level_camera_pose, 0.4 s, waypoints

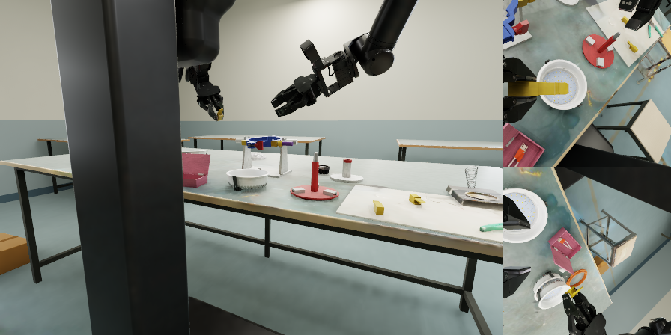R 80 -46 801, -85 51 15, -19 -55 81, 43. L -118 -25 916, 44 78 -44, -88 27 -40, 16. Camera 212, 0 18 98, 100 0 0
R520489450415551515481445581043 L470494479544578456412527460016

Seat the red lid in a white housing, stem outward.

R552504435419554524512476596044 L465507480535590473423511437000
